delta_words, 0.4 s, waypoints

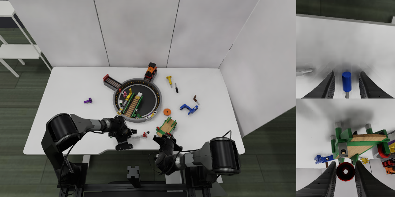R 126 852 276, 19 65 74, -92 -14 36, 23. L -110 925 296, -2 100 9, -99 -1 -13, 29. Camera 939, 2 86 51, 100 -3 0

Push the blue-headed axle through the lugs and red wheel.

R right 0 close 23 L right 0 tipaway 0 close 29
